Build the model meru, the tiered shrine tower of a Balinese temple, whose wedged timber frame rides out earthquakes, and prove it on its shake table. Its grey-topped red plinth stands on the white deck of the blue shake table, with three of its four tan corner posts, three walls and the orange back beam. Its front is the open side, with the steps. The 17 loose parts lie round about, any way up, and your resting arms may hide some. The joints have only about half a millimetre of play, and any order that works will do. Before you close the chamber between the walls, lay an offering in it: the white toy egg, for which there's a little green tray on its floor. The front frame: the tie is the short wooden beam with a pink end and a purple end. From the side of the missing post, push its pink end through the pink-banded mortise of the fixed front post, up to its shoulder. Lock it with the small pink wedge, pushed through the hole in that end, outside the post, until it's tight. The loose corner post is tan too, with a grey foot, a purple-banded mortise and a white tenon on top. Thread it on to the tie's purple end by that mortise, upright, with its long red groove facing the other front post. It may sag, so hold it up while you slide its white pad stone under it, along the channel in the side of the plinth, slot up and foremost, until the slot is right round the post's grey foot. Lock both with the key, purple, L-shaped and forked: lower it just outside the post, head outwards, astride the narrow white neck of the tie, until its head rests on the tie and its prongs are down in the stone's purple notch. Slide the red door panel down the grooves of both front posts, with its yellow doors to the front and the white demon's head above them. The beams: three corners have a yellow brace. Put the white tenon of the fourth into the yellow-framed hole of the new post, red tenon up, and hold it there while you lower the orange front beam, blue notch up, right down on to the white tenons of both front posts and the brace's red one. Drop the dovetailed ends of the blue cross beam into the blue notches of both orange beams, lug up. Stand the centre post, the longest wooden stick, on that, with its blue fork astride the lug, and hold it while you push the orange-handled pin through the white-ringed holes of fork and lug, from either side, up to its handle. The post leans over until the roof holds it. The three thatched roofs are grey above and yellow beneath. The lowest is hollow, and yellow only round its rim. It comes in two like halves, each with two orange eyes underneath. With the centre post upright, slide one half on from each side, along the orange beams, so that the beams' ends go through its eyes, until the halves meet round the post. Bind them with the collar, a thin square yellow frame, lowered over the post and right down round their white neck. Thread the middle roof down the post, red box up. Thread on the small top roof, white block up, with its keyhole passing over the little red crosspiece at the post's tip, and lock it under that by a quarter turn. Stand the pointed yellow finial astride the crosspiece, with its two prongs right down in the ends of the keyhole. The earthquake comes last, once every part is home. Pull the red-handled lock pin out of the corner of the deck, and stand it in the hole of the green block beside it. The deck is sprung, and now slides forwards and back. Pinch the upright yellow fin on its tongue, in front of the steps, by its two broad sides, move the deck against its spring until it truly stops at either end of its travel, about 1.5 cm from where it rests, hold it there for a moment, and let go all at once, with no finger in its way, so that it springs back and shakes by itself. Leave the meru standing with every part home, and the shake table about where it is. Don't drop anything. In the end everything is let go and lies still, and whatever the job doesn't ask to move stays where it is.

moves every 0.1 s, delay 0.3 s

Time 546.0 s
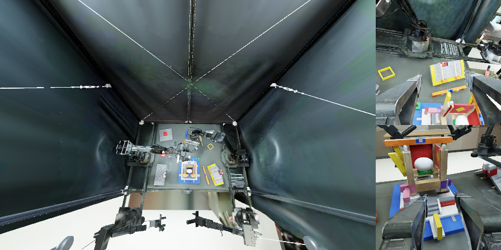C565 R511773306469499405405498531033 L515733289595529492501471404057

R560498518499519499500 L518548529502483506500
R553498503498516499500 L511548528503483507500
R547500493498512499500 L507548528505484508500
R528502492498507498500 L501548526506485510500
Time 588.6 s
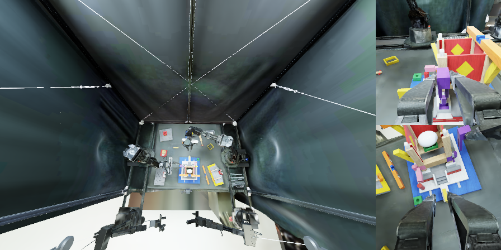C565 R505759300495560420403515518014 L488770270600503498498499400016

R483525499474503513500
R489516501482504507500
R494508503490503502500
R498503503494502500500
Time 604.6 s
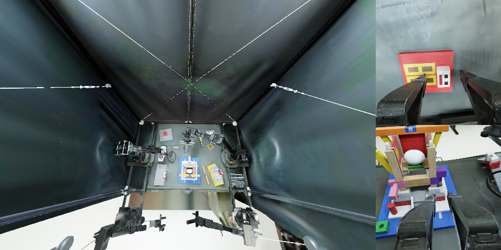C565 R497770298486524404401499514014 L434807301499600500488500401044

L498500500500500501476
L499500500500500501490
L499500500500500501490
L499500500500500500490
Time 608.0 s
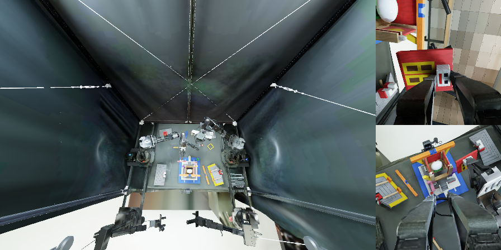C565 R520706300474570433408502538014 L493746278500517401511402484017

L520492495492502493490
L509489496496501494490
L502485497498501494490
L501486497498501495490
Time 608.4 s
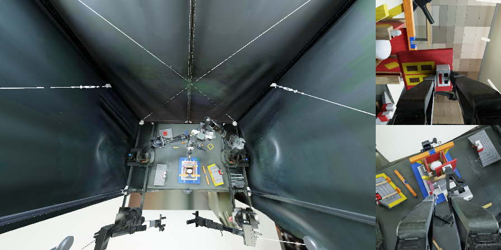C565 R521706300473570434408501538014 L506749276497501400506400498017

L500486497499501495490
L500485496499501495490
L500488497499500496490
L499491498500500497490
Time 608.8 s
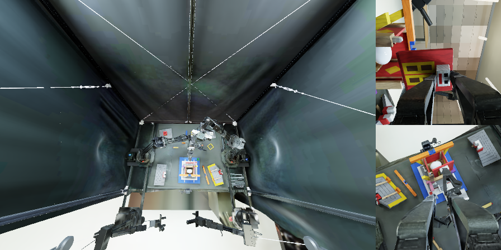C565 R521706300473570434408501539014 L507748277497500400505400500017

L499492499
L499494500
L500495500
L500497500
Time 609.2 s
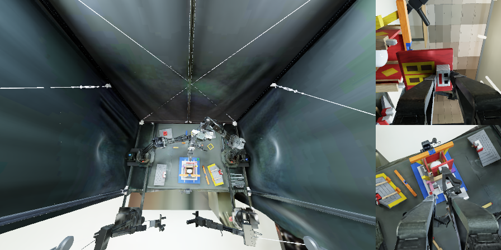C565 R521706300473570434408501539014 L507747276497499400503400500017

hold
hold
hold
hold
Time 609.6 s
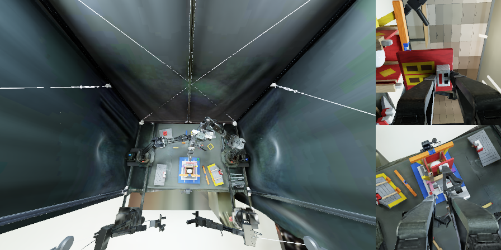C565 R521706300473570434408501539014 L507746276497500400502400500017

hold
L500502497
L500504494
L500504491500500499490
L499506491
L498506492
L499507493499501502490
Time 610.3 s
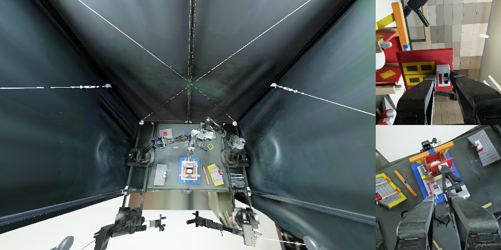C565 R521706300473570434408501539014 L507746274497500400500400500017

L498508493
L498507495
L499507498
L500506499
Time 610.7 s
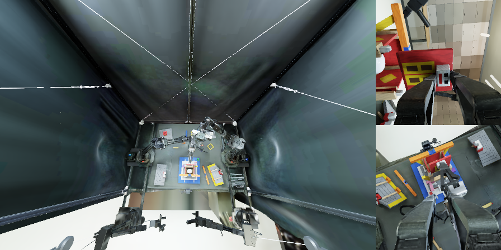C565 R521706300473570434408501539014 L507747272496500400499400500017

L499505500
L499506500
L499505500
L500504500
L500504500
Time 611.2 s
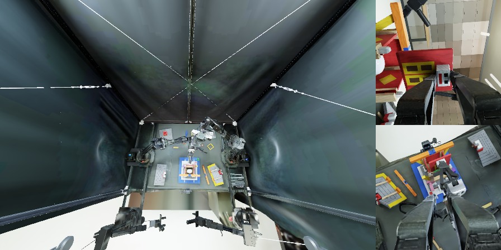C565 R521706300473570434408501539014 L507747271496500400499400500017

L500503500
L501503500
L501502500
L500502500
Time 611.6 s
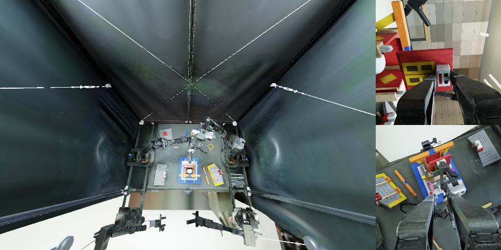C565 R521706300473570434408501539014 L506748271496500400500400500017

L500502500
hold
L500502500
L500503500
L500504500
L500505500
L500506500
L501506501
L500506501
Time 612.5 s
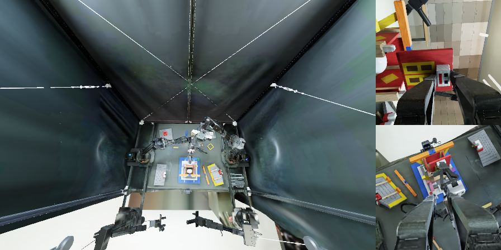C565 R521706300473570434408501539014 L506749271496499400501400501017

L500505500
L500506500
L500506501
L499507501
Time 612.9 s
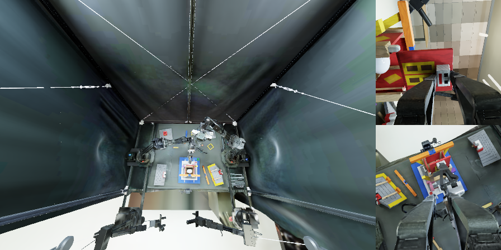C565 R521706300473570434408501539014 L507750271496499400501400501017

L499506501
L500506501
L500506501
L500505501
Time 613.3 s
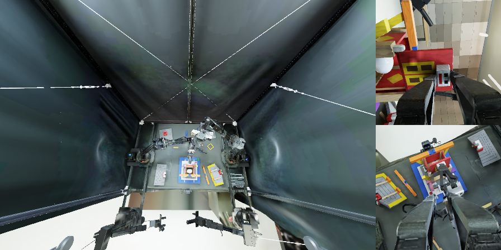C565 R521706300473570434408501539014 L507752271496499400501400501017

L500503501
L500502501
L500502501
hold
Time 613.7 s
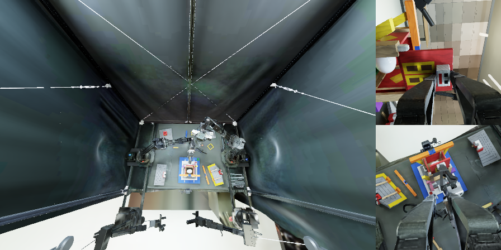C565 R521706300473570434408501539014 L507753271496499400501400501017

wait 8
L500501500
L500504500
L500506500
L500508500
L500507500
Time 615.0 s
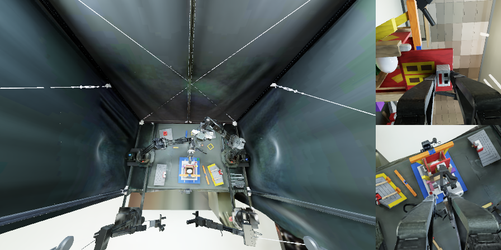C565 R521706300473570434408501539014 L507754271496500400501400500017

L500507500
L500508499
L500507500
L500507499
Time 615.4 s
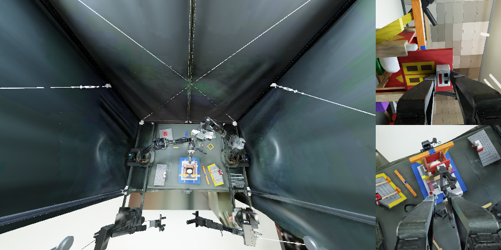C565 R521706300473570434408501539014 L507756271496500400500400500017

L500507500
L500506500
L499507499
L500508500
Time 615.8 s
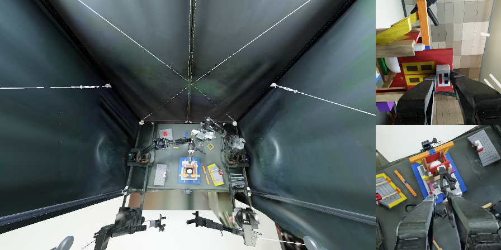C565 R521706300473570434408501539014 L507758271496500400500400500017

L500507500
L500507500
L500508500
L500506500
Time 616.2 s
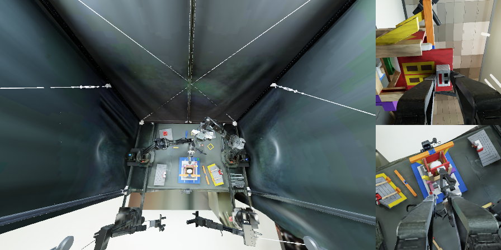C565 R521706300473570434408501539014 L507761271496500400501400500017

L500507499
L500508499
L499506500
L499507500
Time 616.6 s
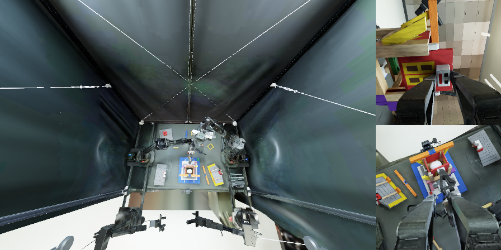C565 R521706300473570434408501539014 L507763271496500400500400500017

L500508500
L500506500
L500507500
L500507499
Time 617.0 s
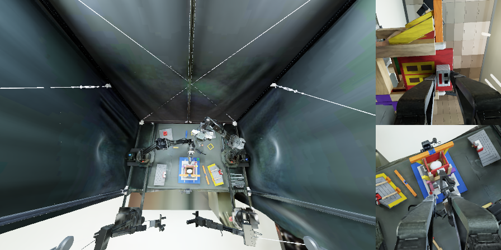C565 R521706300473570434408501539014 L507765271496500400500400500017

L500507500
L500507500
L500507500
L499506500
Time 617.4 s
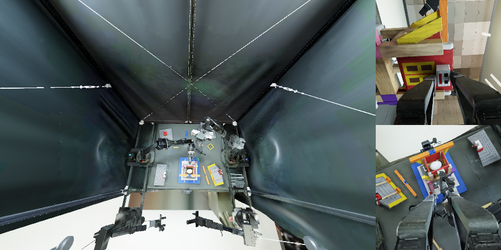C565 R521706300473570434408501539014 L507767271496500400500400500017

L500507500
L500508500
L500506500
L500503500
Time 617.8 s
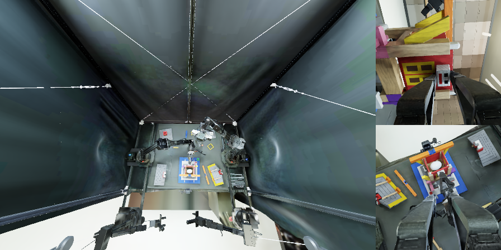C565 R521706300473570434408501539014 L507769271496500400500400500017

hold
hold
hold
hold
L499502499
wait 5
L500502500
hold
R493503496502505502519 L500501500500500500514
R486505491504510504519 L500501500500500500509
R492513486509513503511 L500500500500500500505
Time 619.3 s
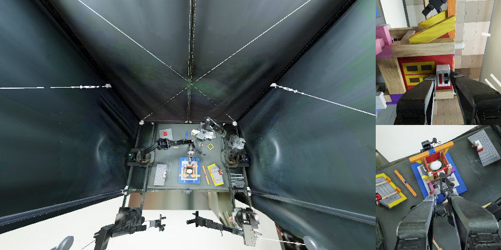C565 R521706300473570434408501539014 L507770271496499400500400501017

R502520481512512500500 L501497500
R513532474514505496500 L500497502
R518542469514498493500 L500497505
R521552463513490491500 L500496511
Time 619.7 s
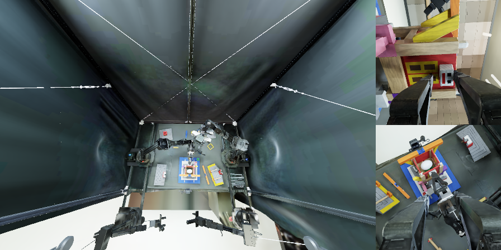C565 R518710297463575445414495551032 L506771271496500400501400500026

R522557460512485490500 L500496517499500500500
R527560460511482489500 L501498524499500498500
R531560462512480490500 L503498528500499496500
R536558467513479491500 L504501526501499488500
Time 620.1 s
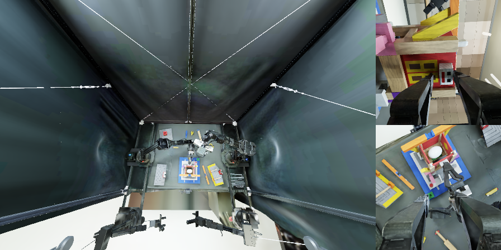C565 R526727285475585455410496543032 L506771272495499400501400501026

R540557469513478491500 L504502522502500479500
R543556474513477491500 L502504516503502470500
R546555478514476492500 L501505513504503465500
R537556483514478496500 L501506512504504463500
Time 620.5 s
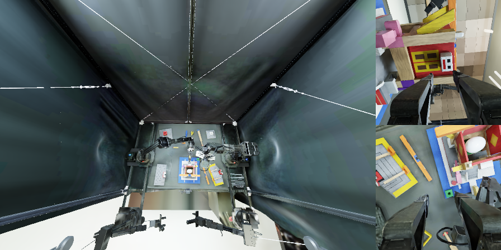C565 R539748272496593464402503519032 L506773281495501400489401499026

R527556485514479500500 L501505513504505462500
R508556485513484503500 L502505514503505463500
R493555485512487506500 L502506514503506463500
R488551487510491505500 L502505515503507463500
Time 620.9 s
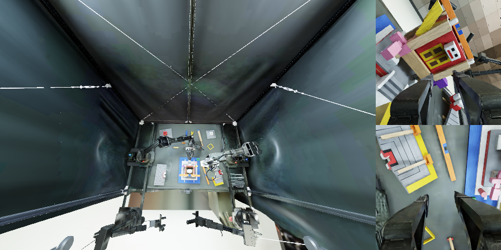C565 R553768266509598480400508494032 L506777284492510401446416496026

R488547488509492503500 L502504515503507463500
R491538490507494502500 L502504515503508463500
R493531490506494502500 L502503515504508464500
R495526491505495503500 L502502514503508469500
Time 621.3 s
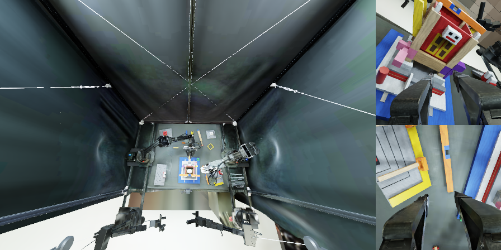C565 R550784261503600492402502482032 L506780288489518402413450500026

R496524491504495502500 L502501513503507474500
R498521493504495501500 L502499509502504485500
R500520496504496500500 L502498506501501494500
R502514499503497499500 L502497503
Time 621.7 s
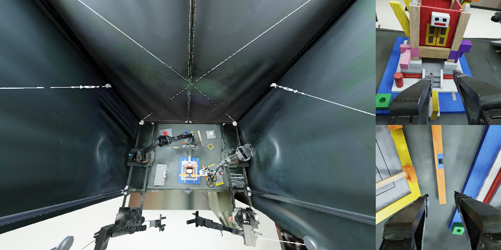C565 R547793258499600497403499477032 L506783292488527404401488509026

R502509499502498499500 L502497503
R501506500 L502496503
R502505500 L502496504
R502505500 L501497503
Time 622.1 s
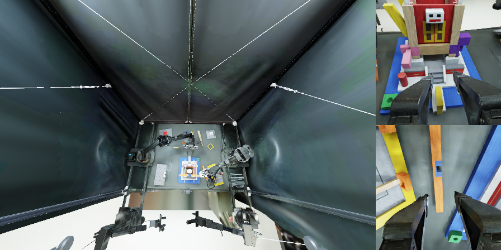C565 R547796257499600498403498474032 L506783292488528405401493511026

R502505500 L501498501
R502503499 L501498501
R501502500
hold
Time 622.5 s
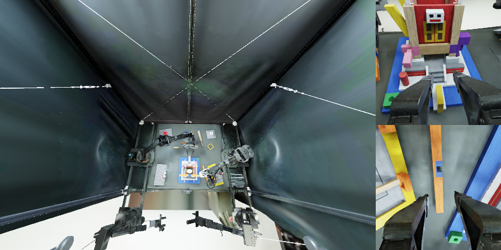C565 R547797257499600499404499474032 L506783293488528405401493510026

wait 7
R498503499
R497505498500500502500
R497510498
R497512499
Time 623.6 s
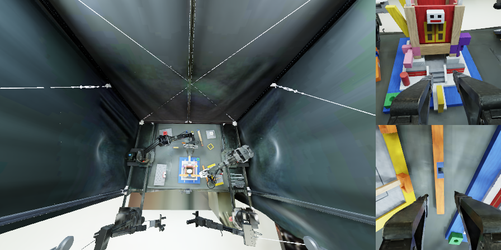C565 R548798257500600500404500473032 L506782293488528405401494510026

R499514500
R500513500
R500510501
R501509501
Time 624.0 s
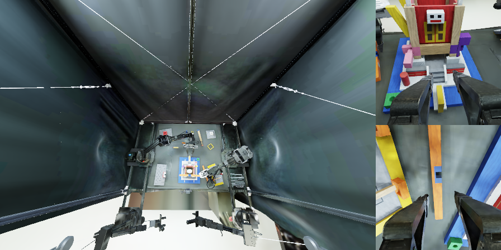C565 R547802256498600500404498473032 L506782293488528405401494510026

R501508501
R501509501500500499500
R500505501
R501505501
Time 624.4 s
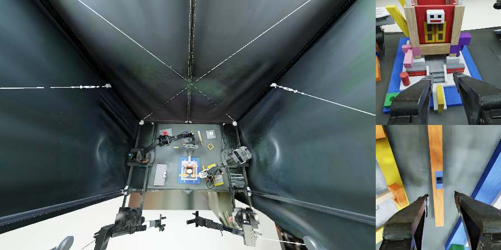C565 R547805256498600500404498473032 L506782293488528405401494510026

R501506502501500499500
R501504501
R501502501
hold
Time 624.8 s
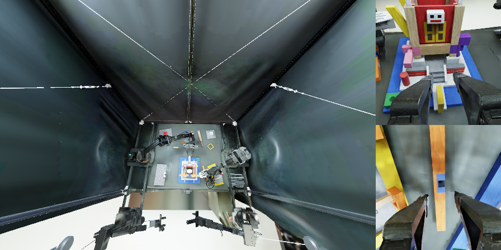C565 R548807256499600500404499474032 L506782293488528405401494510026

hold
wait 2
R500500500500500500467
R500500501500500500467
R499500501500500500481
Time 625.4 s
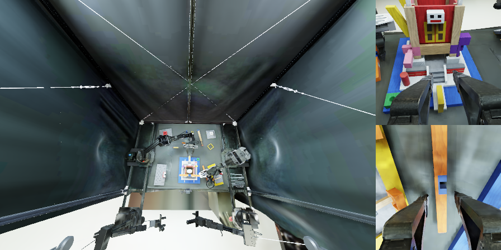C565 R548808257500600501404500473032 L506782293488528405401494510026

R500500500500500500487
R499500500500500500487
R500500500500500500487
hold
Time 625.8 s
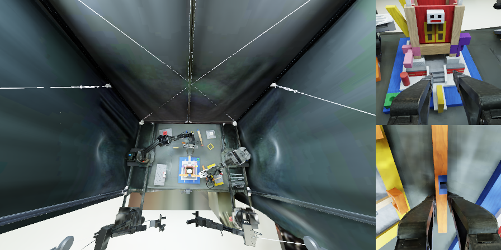C565 R548808257500600501404500473013 L506782293488528405401494510026

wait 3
R503492502501500499490 L499500504504498506518
R506485504502500497490 L498499507508495513518
R504476505502501498490 L496497511514491520511
R498469503501503502490 L495492516518489523500
R496471505503505504490 L497489517519485524500
R497475509504505504490 L499489517520482523500
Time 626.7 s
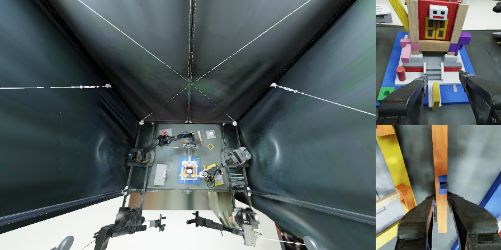C565 R551805258504600504404505473014 L506783294488534407403477504043

R499479512506506504490 L505485517520478520500
R500481513507506504490 L509482516519476517500
R500482514508506504490 L513477517518473515500
R501483515508506504490 L514475517517471513500
